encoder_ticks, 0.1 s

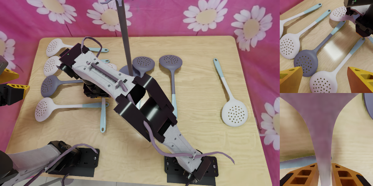R joints 54 136 121 -80 -3 50, 247 133 52, -11 -4 -99, 8 -100 3, 14. L joints 53 82 79 -89 42 92, 223 349 224, 52 -40 -75, -61 -79 0, 60. Camera 64 -47 614, 34 5 -94, 6 -100 -3
2663,3594,3422,1133,2013,2618,14,2656,2978,2949,1036,2523,3096,60

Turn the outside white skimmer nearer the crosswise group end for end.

2653,3568,3378,1166,2007,2660,9,2656,2978,2949,1036,2523,3096,60
